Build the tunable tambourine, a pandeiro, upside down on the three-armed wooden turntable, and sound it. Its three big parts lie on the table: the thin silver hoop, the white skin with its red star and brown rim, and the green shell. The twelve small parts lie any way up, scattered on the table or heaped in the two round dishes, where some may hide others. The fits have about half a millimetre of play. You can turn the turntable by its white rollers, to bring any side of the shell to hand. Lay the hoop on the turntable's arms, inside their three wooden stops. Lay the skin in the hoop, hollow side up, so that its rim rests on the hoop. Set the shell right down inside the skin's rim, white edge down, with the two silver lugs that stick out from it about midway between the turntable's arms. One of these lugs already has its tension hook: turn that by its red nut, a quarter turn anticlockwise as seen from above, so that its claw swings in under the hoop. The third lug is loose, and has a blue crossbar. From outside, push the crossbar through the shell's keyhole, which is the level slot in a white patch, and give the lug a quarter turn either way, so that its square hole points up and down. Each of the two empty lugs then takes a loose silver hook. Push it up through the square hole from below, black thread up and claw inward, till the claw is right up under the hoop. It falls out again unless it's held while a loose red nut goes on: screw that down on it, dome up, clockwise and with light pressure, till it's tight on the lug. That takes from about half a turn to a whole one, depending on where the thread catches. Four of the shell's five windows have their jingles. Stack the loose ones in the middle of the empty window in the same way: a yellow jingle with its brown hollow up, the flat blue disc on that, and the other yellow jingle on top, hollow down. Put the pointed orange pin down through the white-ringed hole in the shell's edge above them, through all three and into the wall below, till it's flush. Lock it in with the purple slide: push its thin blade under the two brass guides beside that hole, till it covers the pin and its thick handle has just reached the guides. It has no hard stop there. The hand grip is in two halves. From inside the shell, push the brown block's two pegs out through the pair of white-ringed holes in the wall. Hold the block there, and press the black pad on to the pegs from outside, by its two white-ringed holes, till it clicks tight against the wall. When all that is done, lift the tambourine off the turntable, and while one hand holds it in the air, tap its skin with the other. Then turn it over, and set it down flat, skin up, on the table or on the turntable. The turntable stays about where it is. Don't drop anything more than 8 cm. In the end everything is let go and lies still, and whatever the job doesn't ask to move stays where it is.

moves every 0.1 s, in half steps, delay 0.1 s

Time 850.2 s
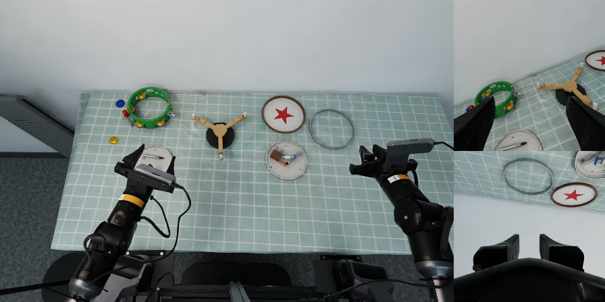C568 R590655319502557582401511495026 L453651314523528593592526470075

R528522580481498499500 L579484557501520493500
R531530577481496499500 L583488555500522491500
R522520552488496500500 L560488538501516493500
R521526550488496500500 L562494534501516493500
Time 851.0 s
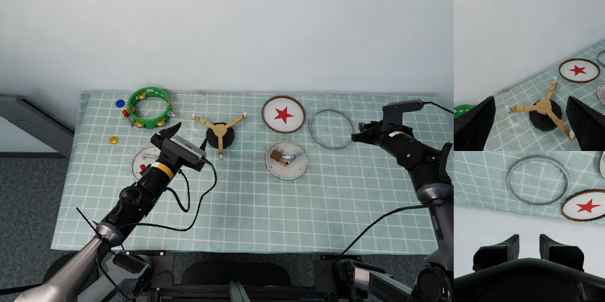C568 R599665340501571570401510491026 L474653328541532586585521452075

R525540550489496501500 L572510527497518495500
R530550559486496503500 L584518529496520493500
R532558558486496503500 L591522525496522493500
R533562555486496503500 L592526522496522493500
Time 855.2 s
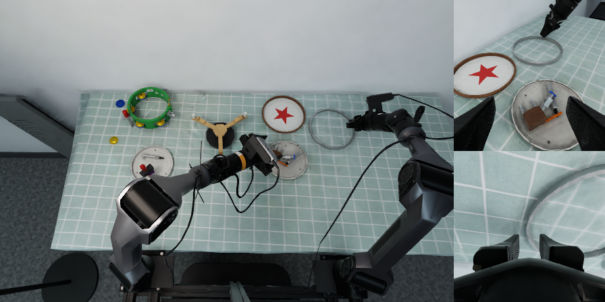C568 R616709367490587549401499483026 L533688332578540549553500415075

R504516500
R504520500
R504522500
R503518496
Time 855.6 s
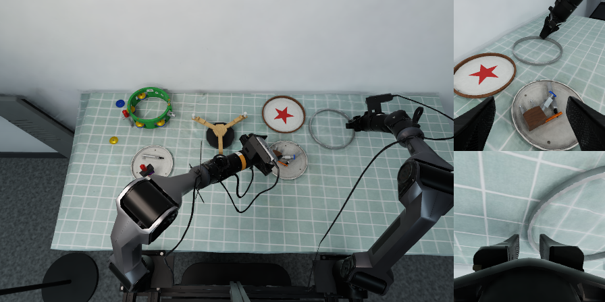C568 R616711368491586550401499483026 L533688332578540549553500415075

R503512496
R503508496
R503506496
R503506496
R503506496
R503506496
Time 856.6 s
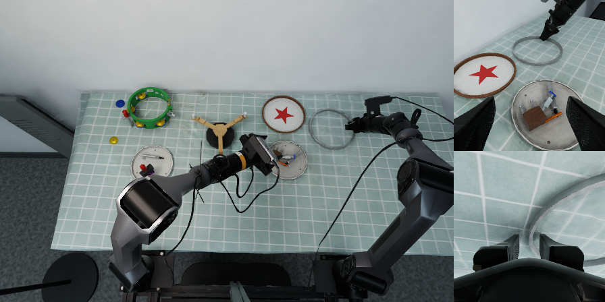C568 R616713367491586550401500483026 L533688332578540549553500415075

R500500500498500501482
R500500500498500501491
hold
hold
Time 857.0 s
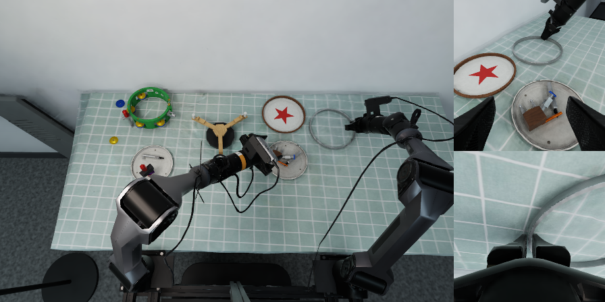C568 R616713367491586549401499483007 L533688332578540549553500415075

hold
R501496502500500500493
R500498500502500499493
hold
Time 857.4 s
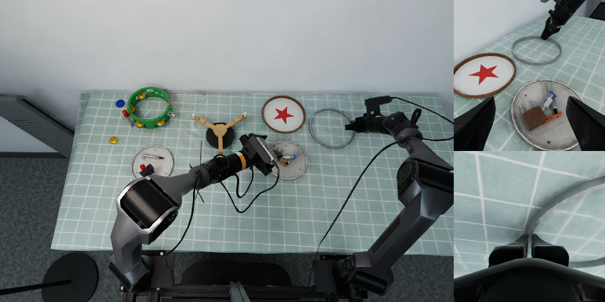C568 R616713367491587549401499484004 L533688332578540549553500415075

hold
hold
hold
hold
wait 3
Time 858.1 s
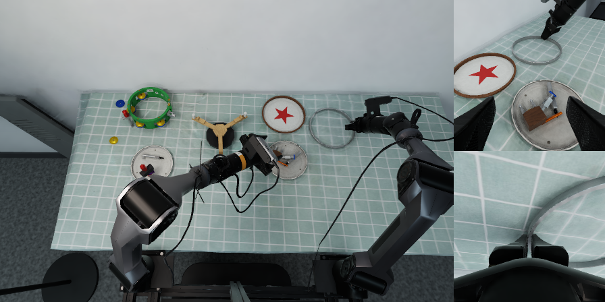C568 R616713367491586550401499484004 L533688332578540549553500415075

hold
hold
R500486500 L470500499500494500500
R500470500 L437500498500490500500
R500456500 L412500498500484500500
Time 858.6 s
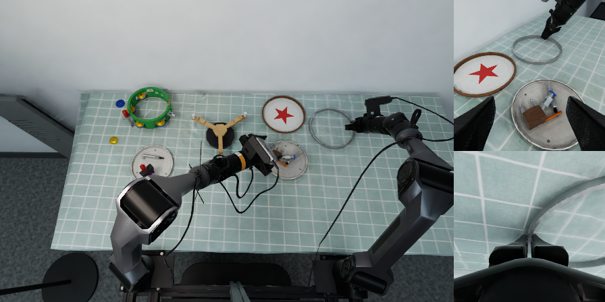C568 R616713367491586550401499484004 L532688332577540549554500416075

R498456501 L429494503501486497500
R483448503 L428490501503486496500
R467440502502500499496 L422488500503484496500
R454432503 L409490496503484498500
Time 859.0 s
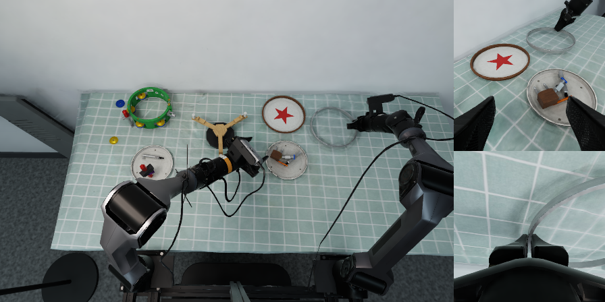C568 R616708366492587549401500484004 L520689331574540555560500420075

R458448503 L429492500502486499500
R446460498500498500496 L429492500502486499500
R434468493 L421492498502484499500
R420464492 L409492493503484498500
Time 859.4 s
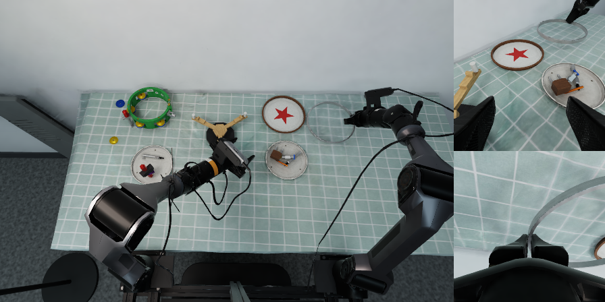C568 R609701367492586550401501483004 L509688331569540560566500425075

R437468498 L430494498503488498500
R438468500503500501496 L432492497503488496500
R434468500 L425492496501486497500
R424466499 L411492492502484499500
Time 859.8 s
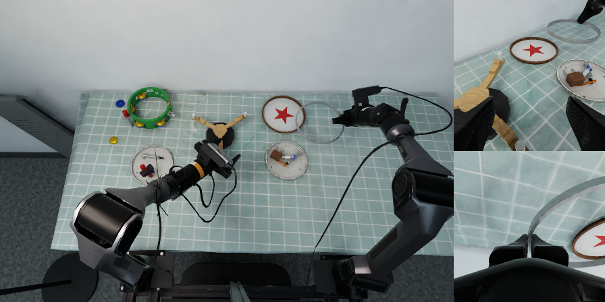C568 R598698365491587549402501481004 L497687331564538566572500431075

R439470502 L433494491502490499500
R439470502503500498496 L435496490503490501500
R434470500 L428496490503488501500
R426468498 L415496487503486501500
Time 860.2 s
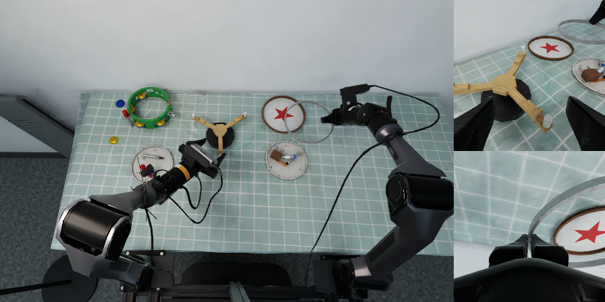C568 R588695365491587549402501481004 L485687331559538572578499437075

R438472500 L435496490502490499500
R436472501 L466496489
R430472498 L490496490
R423470497 L497496490
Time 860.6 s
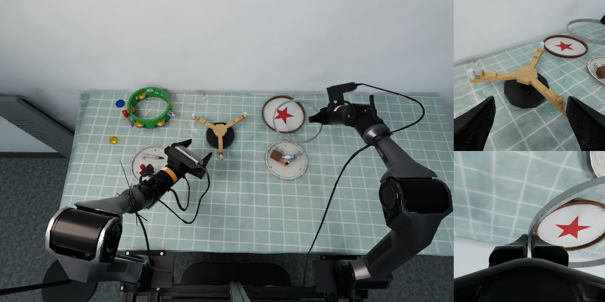C568 R577692364492586550402502480004 L475686331554537576581500442075

R411468497504500500496 L498498492
R409466498 L500498491
R413462500 L498500492
R413462500 L499500494
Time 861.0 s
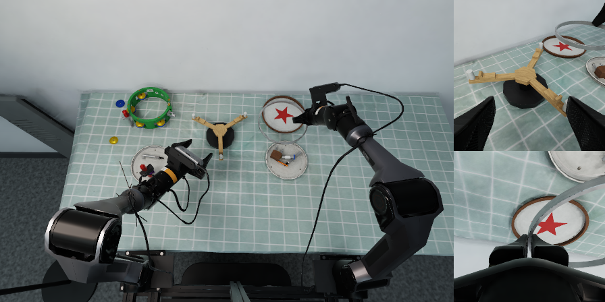C568 R563691363492587549402503479004 L475686330555537575581500441075

R411464501 L498500497
R413468500
R413474500
R412480498502502499496
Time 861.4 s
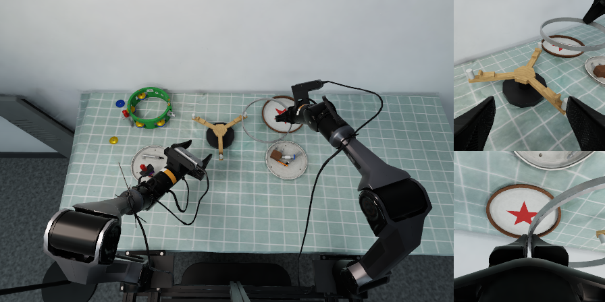C568 R549686362491586551402503479004 L475686330555537575581500441075

R414484497
R412486498
R412486498
R414486497503502498496
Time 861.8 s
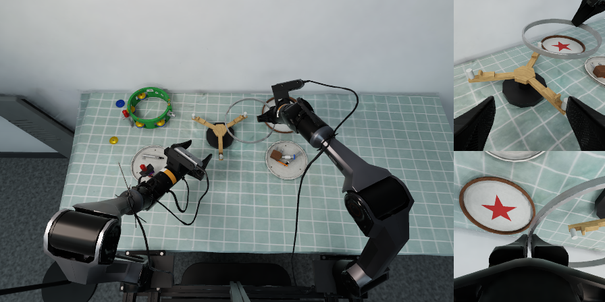C568 R534685361491586551402503478004 L475686330555537575581500441075

R417490498
R424494499
R434496500
R447496500501504497496
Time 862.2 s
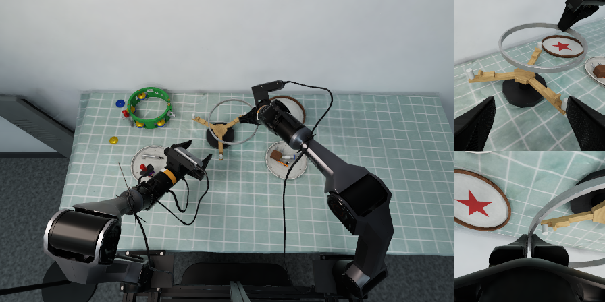C568 R521685360491585552403504477004 L475686330555537575581500441075

R462494501
R474498503
R481504503503502498496
R487506505
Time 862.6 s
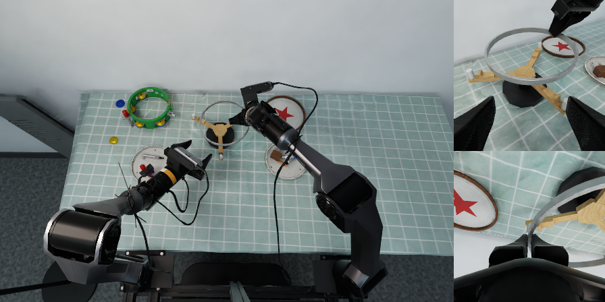C568 R514686360492586551403505477004 L475686330555537575581500441075

R487506505
R485506506
R484506504
R482506505
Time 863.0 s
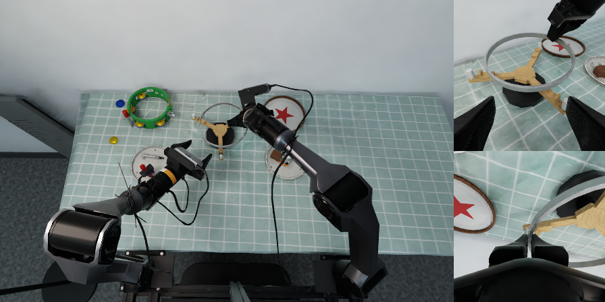C568 R513689360493586551403506477004 L475686330555537575581500441075

R487502505
R490498506
R494494506
R494492506
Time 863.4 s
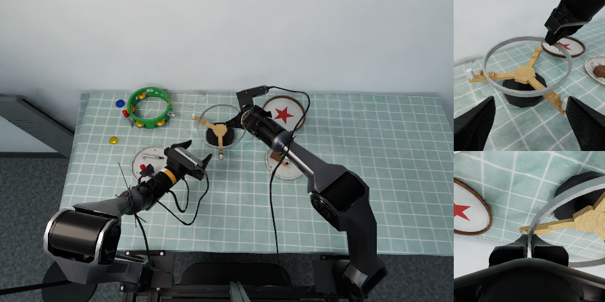C568 R512691360493586551403506477004 L475686330555537575581500441075

R494492506
R494492506
R493492504
R495492503
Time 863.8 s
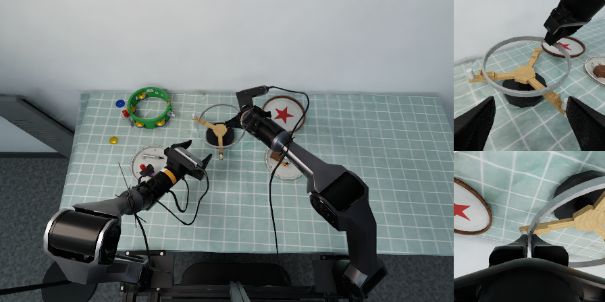C568 R512690360493585552403506478004 L475686330555537575581500441075

R497494502
hold
hold
hold
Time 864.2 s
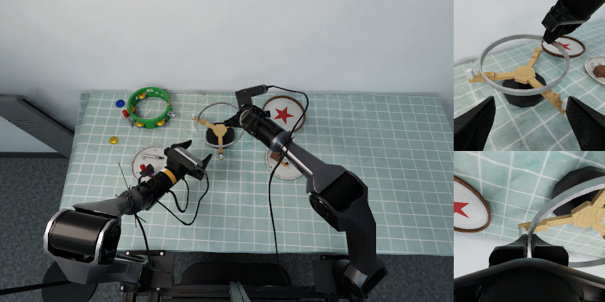C568 R511690360493585553403506478004 L475686330555537575581500441075

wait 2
R502510499
R502518499
R501526497499502498496
R500532496
R499528494
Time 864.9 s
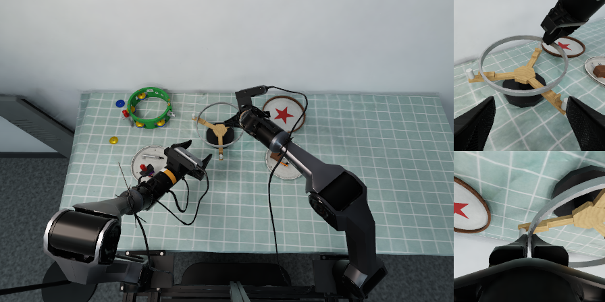C568 R511691361494585553402506479004 L475686330555537575581500441075

R498522492
R496514493
R496510493
R496510493
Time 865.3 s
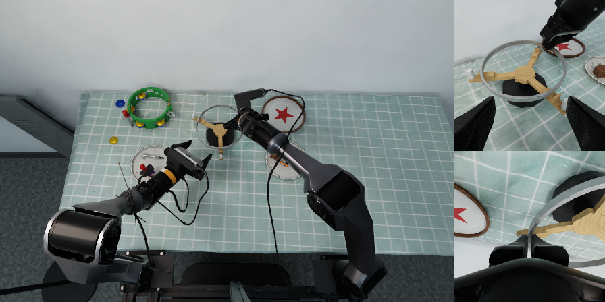C568 R511693360494585553402506479004 L475686330555537575581500441075

R496510493
R500512496498500501496
R501514497497500502496
R503518498496500505496
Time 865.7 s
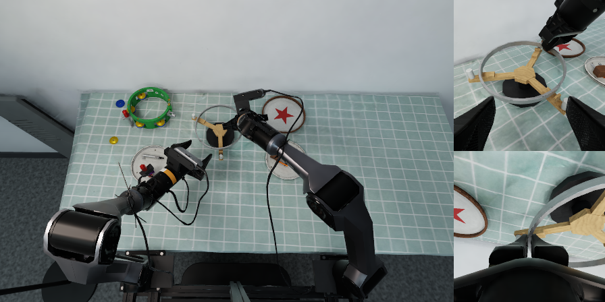C568 R510693360494585553402506479004 L475686330555537575581500441075

R503520498494500506496
R501520497493498508496
R503522496491498509496
R503522496490498508496
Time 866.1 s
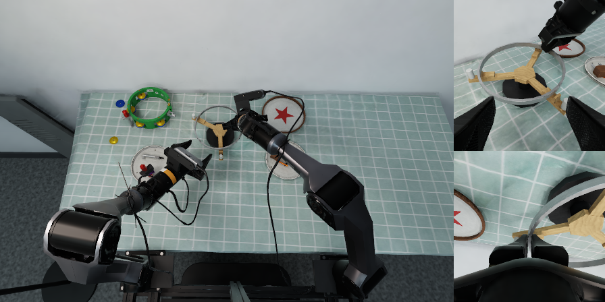C568 R509695360492585552402503479004 L475686330555537575581500441075

R505522497492500507496
R505518497494500506496
R506514499
R507512496
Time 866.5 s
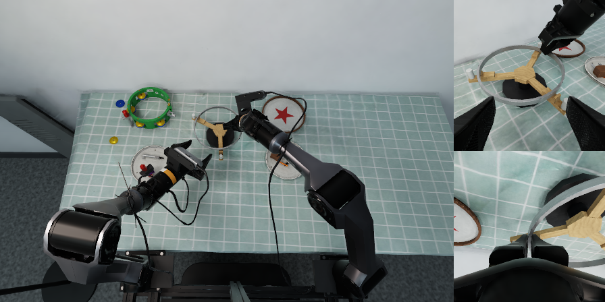C568 R509696360488586550402499479004 L475686330555537575581500441075

R508512498
R507512496
R507510496
R507510496
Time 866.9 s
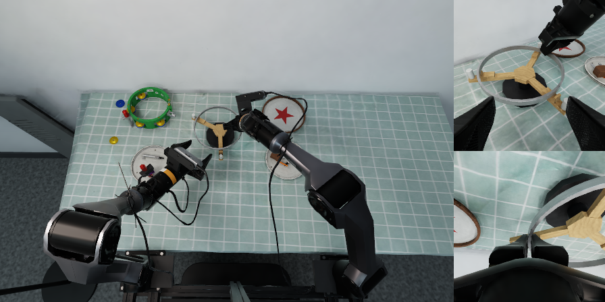C568 R509696360487586550402498479004 L475686330555537575581500441075

R507508496
R507506496
R507504496
R507504496
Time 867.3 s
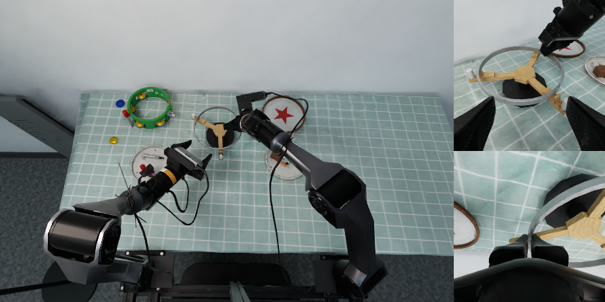C568 R509697360487586549402497479004 L475686330555537575581500441075

R505504497
R505504497
R503504498
R503504498
hold
R502502499499500498514
R503502501499500498510
R501500502500500500507
R493494508
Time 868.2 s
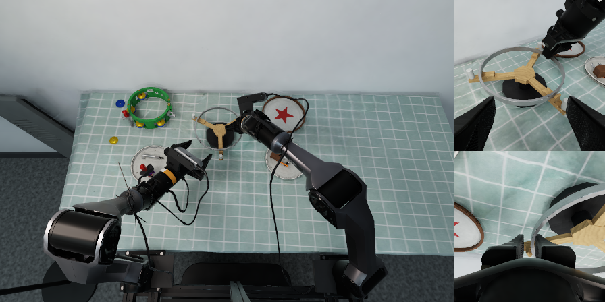C568 R511698359489588547402500478014 L475686330555537575581500441075

R492494507
R490494508
R492494507
R493494504
